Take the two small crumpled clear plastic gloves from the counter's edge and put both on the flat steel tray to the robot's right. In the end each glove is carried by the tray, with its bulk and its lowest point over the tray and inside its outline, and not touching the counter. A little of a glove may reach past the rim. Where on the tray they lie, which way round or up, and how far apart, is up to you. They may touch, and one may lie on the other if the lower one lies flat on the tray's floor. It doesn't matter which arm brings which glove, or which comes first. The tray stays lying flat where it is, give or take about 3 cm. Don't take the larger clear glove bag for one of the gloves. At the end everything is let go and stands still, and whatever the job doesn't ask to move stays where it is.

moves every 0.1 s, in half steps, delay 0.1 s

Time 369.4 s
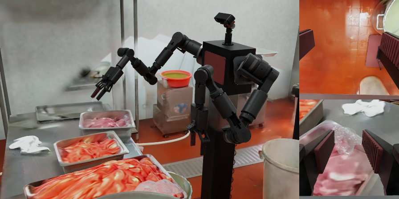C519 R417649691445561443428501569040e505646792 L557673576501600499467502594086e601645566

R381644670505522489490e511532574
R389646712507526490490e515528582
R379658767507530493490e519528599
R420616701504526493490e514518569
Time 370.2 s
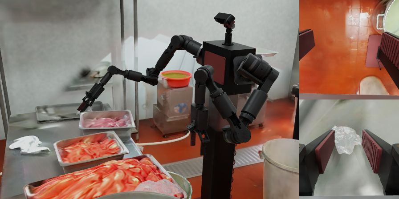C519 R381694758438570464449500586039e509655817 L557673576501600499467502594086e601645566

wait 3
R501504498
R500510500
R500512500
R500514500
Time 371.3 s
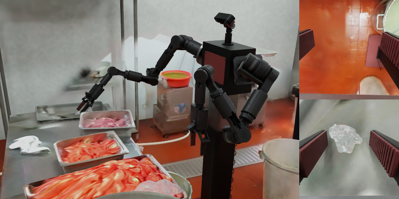C519 R380695757438569464449499586064e510655817 L557673576501600499467502594086e601645566

hold
hold
hold
R503490502
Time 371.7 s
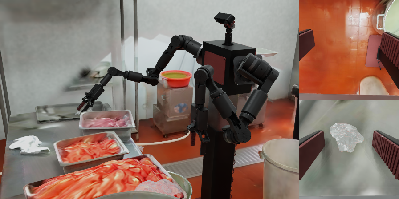C519 R380696757438569463449500586068e510655817 L557673576501600499467502594086e601645566

R505478503
R505472503
R507472504
R506472506
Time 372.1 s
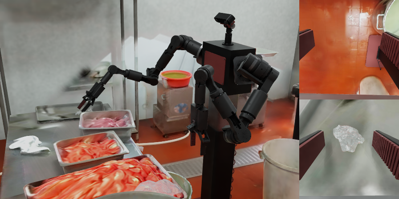C519 R382692757439570463449500586068e510655817 L557673576501600499467502594086e601645566

R506472506
R505472503
R505472503
R502484504
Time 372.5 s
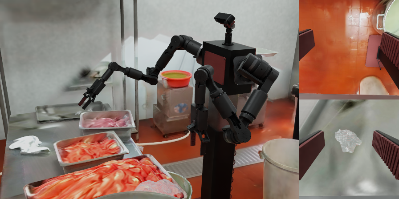C519 R383687758439570463449500586068e509654818 L557673576501600499467502594086e601645566

R502494501
hold
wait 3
R514494476500498500500e500500493
R553472408498490496500e499498468
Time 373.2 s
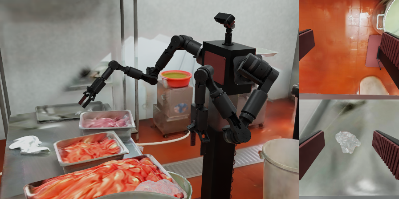C519 R384685758438569463449500586068e508654817 L557673576501600499467502594086e601645566

R608440332498482492500e496494437
R663406282498476492500e496490411
R701376271498476496500e502484396
R628416364497484501500e504490436
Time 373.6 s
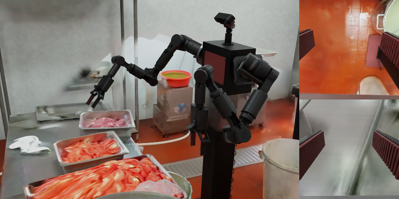C519 R409672725448573455440505580068e508653806 L557673576501600499467502594086e601645566

R635408386498486503500e504484436
R682384380496490502500e507476416
R705362378493486507500e509470406
R661390426493490507500e510472427
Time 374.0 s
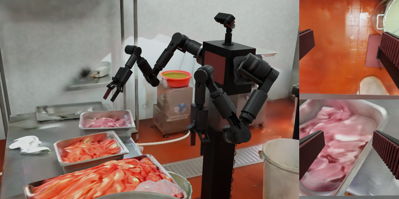C519 R443651699451571449434507574068e507648792 L557673576501600499467502594086e601645566

R600430461494494506500e507482457
R530472494503494509500e542512451
R498494506504496508500e605566409
Re630590394
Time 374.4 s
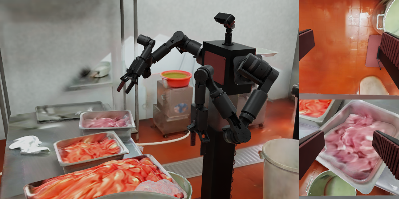C519 R460638691451568445431508572068e494634795 L557673576501600499467502594086e601645566

Re637596387
Re641602380
Re641602380
R502504494e493492503
R509516475499502494500e497492493
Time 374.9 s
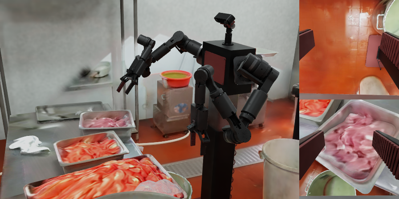C519 R460639691451568445431508572068e493633796 L557673576501600499467502594086e601645566

R519534453499502490500e506496473
R533550428498504484500e515498455
R545566410500506481500e521496442
R557580399502504482500e526492431
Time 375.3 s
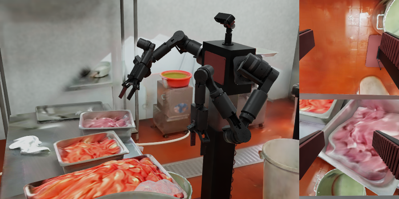C519 R465647680455571446434515574068e494632791 L557673576501600499467502594086e601645566

R568590394504504486500e531488427
R577600395507506493500e535484422
R579602399508504498500e539478418
R575600408509502504500e544476422
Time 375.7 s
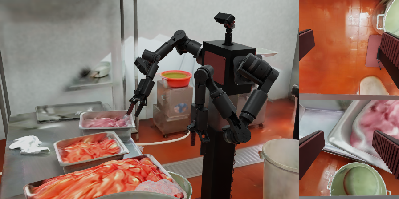C519 R478666659459577451440518578068e500629776 L557673576501600499467502594086e601645566

R564592420508502510500e545474424
R550580432505502518500e545472432
R500500500500500500500
R500500500500500500500
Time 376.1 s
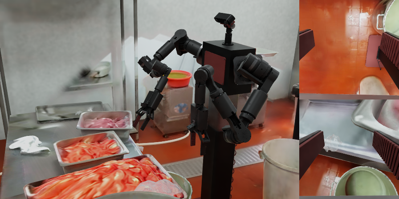C519 R487677647456576453441514579069e506625765 L557673576501600499467502594086e601645566

R464498493496512507500
R512522486
hold
Re512522503
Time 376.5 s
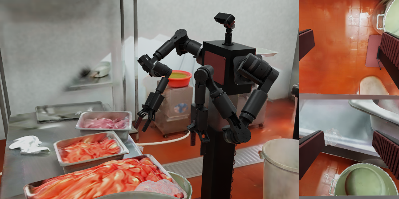C519 R486678647454576454442514580068e505623765 L557673576501600499467502594086e601645566

Re512522503
hold
hold
hold
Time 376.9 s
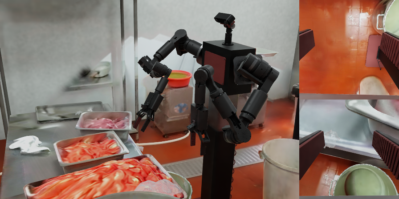C519 R485678647453576454443513581068e506625765 L557673576501600499467502594086e601645566

hold
hold
hold
hold
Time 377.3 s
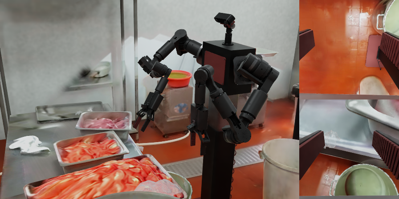C519 R485678647453576454443514581068e507625765 L557673576501600499467502594086e601645566

hold
R504502491502496501500
R506502480503490502500
R508502474503490502500
R509502472503490502500
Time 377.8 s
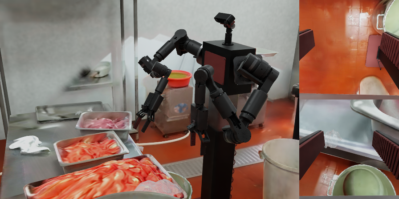C519 R485679645454576454440511579068e507625763 L557673576501600499467502594086e601645566

R509502472505490503500
R509502472505490503500
R509502472503490502500
R509502472503490502500
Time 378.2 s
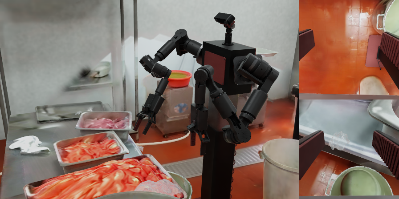C519 R487679639456576453434508574068e509622760 L557673576501600499467502594086e601645566

R508502474503490502500
R507502471503490502500
R504502472504492501500
R503502471504492501500
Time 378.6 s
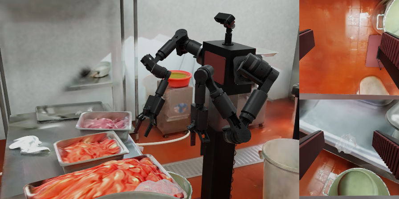C519 R488680634458577452428504569068e512620756 L557673576501600499467502594086e601645566

R499500473503492502500
R496500473503494502500
R492502473502494501500
R489500473502494501500
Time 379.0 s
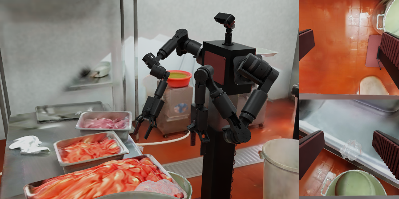C519 R487680628459578452424501565068e515616752 L557673576501600499467502594086e601645566

R484500480
R482500481
R479500484
R479500484
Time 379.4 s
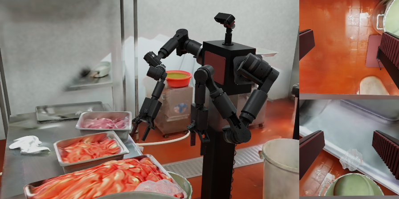C519 R484680624460578452423500563068e517613749 L557673576501600499467502594086e601645566

R488500490e500480493
R488500492e499480494
R484500492
R484500492
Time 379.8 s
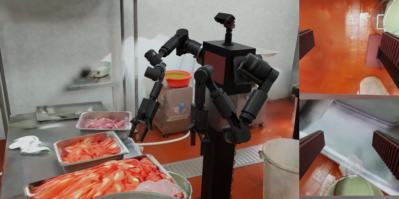C519 R481680622460578451423500563068e518610747 L557673576501600499467502594086e601645566

R486500496
R488498497
R485500497
R487500498
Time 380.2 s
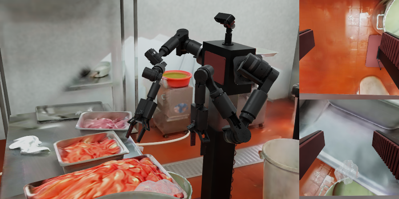C519 R477681621460578452423500563068e518608746 L557673576501600499467502594086e601645566

R488500500
R490500501
R490500501
R492500502
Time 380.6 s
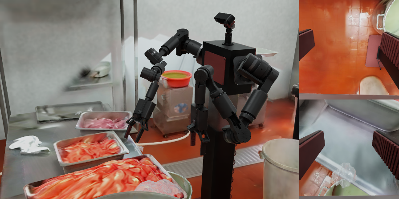C519 R476681621460578452423500563068e518607746 L557673576501600499467502594086e601645566

R493498500
R493498500
R494500501
R494500501
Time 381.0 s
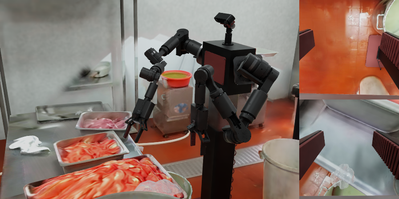C519 R475681621461578451422500563068e518607746 L557673576501600499467502594086e601645566

R494500501
R496500502
R496500502
R494500501e492490502
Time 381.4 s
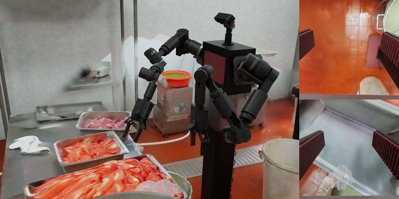C519 R474680621460578451423500563068e518607746 L557673576501600499467502594086e601645566

R494500501e492488502
R493498503
R494500501
R494500501
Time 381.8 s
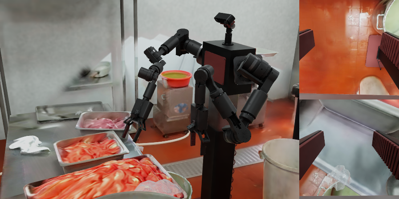C519 R473681622461578451422500563068e517606746 L557673576501600499467502594086e601645566

R496500502
R496500502
hold
hold
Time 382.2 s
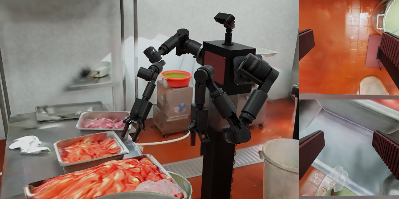C519 R472680622460578451423500563068e516606747 L557673576501600499467502594086e601645566

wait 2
R499500504
R498498511
R500500514
R503500517
R502502511
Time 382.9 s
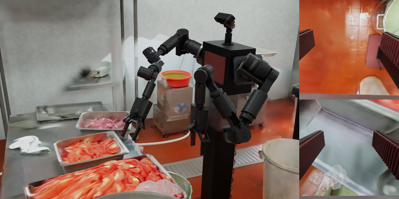C519 R472680623460578451422500563068e514607749 L557673576501600499467502594086e601645566

R503500509
R505500511
R503500509
R503502509
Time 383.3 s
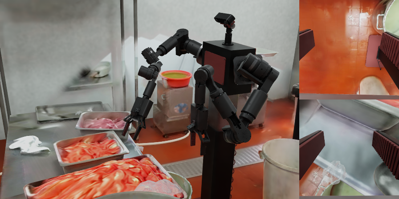C519 R473680625460578451422500563068e512609751 L557673576501600499467502594086e601645566

R503502509
R503500509
R502500508
R503500507
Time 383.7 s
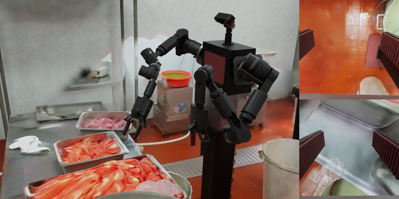C519 R473680627460578451422500563068e510610753 L557673576501600499467502594086e601645566

R503502507
R504502505
R504500505
R501500506
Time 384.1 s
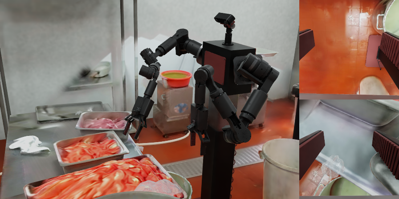C519 R474680628460578451422500563068e509611754 L557673576501600499467502594086e601645566

R501500506
R499502504
R499502504
R501502506
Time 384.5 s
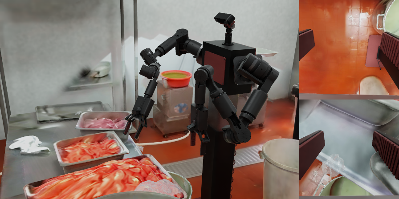C519 R474679629460577451422500563068e508611754 L557673576501600499467502594086e601645566

R503502507
R503502507
R501502506
R501502506
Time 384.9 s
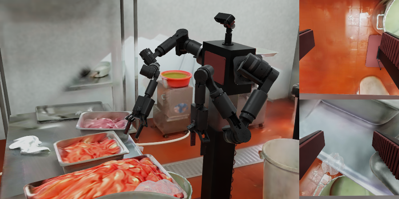C519 R475679630460577450422500563068e508611755 L557673576501600499467502594086e601645566

R501502506
R502502504
hold
hold
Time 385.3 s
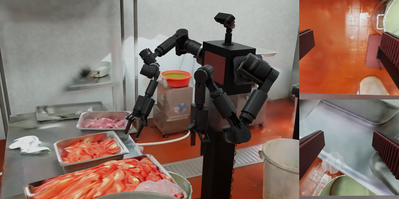C519 R475679630460577450422500562068e507612756 L557673576501600499467502594086e601645566

hold
R501502506
R505502511
R505502511
R503500509
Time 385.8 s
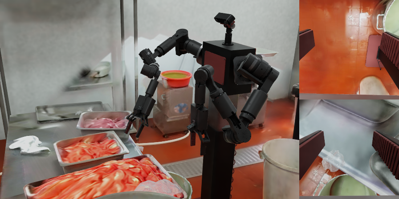C519 R476679631460577450422500562068e506612757 L557673576501600499467502594086e601645566

R503502509
R503502509
R502502508
R503502507
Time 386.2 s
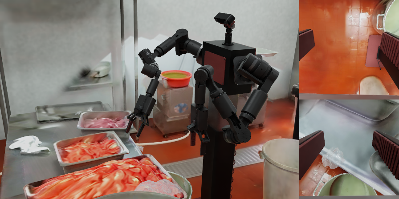C519 R477679632460577450422500562068e505613758 L557673576501600499467502594086e601645566

R503502507
R503502507
R503502507
R503504507
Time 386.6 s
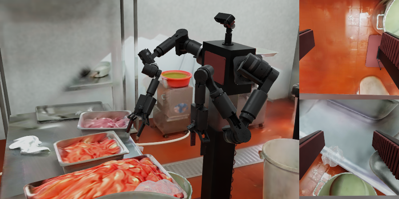C519 R477679633460577450422500562068e505613759 L557673576501600499467502594086e601645566

R503504507
R503504507
R503502507
R500502507
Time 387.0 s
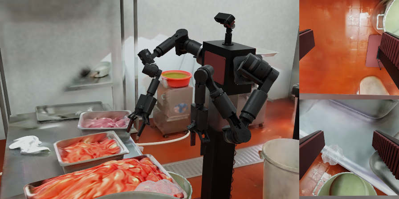C519 R478679634460577450422500562068e504614760 L557673576501600499467502594086e601645566

R502504508
R503504507
R503504507
R501504506
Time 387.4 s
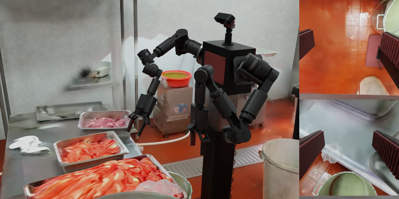C519 R478679635460577450422500562068e504614760 L557673576501600499467502594086e601645566

R499504504
R499504504
R501504503
R501504503
R501504503
R499504504
R501504503
R501504503
R501502503
R499504504
R498504503
hold
R501504503
R504502493
R508502484
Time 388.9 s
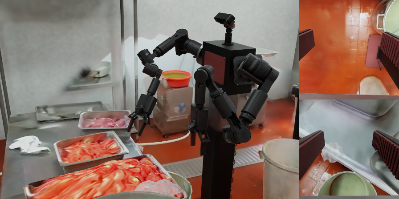C519 R478679635460577450422500562068e504614760 L557673576501600499467502594086e601645566

R512504479
R512500474
R515500474
R514500476
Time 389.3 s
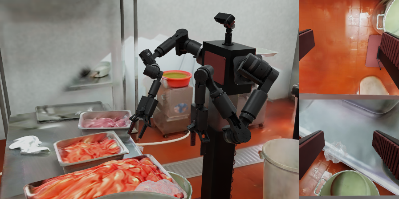C519 R480681633461578452423500563068e507613757 L557673576501600499467502594086e601645566

R518504480498504503500
R520506484498506503500
R522510493497506505500
R519514500495508504500
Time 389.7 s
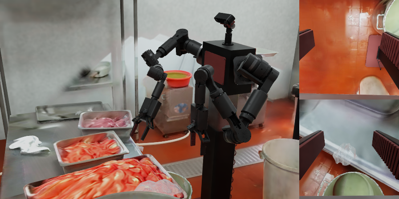C519 R483682629458577452425500566068e511613753 L557673576501600499467502594086e601645566

R512508500498504503500
R509510504499504504500
R510510507497506505500
R512510508498506503500
